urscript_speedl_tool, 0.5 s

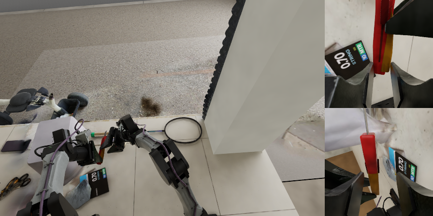R -298 778 370, -90 43 -6, 43 90 1, 51. L -317 764 304, 34 84 43, 91 -41 8, 25. Camera 886, 0 77 64, 100 0 0

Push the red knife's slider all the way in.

speedl(in_tool([-0.001, 0.001, 0.012, -0.01, 0.01, 0.00]), a=5) # right
rq_move(120) # right
speedl(in_tool([0.000, 0.000, -0.001, 0.00, 0.00, 0.00]), a=5) # left
rq_move(255) # left
